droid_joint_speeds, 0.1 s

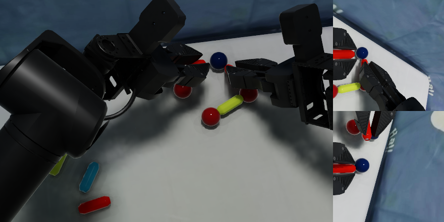R joints -4 -30 1 -119 -55 67 -12, 505 -200 32, 63 33 -70, 30 -94 -17, 18. L joints -49 18 -54 -93 19 56 -33, 515 -123 77, 28 -66 -70, -95 -30 -9, 18. Camera 147 34 761, 39 -11 -91, -27 -96 0

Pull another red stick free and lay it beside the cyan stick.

[0.00, 0.00, 0.00, 0.00, 0.00, 0.00, 0.00, 1.00, -0.04, 0.04, 0.00, -0.05, 0.00, 0.08, -0.02, 1.00]
